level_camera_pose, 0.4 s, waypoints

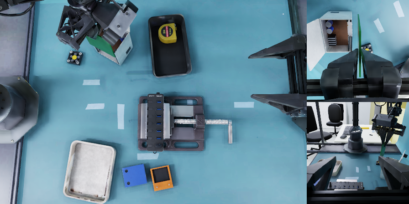R 184 484 155, -100 -3 0, 0 -3 100, 70. L -163 598 303, -1 100 -4, -51 -4 -86, 3. Camera 806, -3 98 22, 100 3 0
R546621289400497500500497600070 L459649326499600496449496414003

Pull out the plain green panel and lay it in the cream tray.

L455662289480586453461449423000
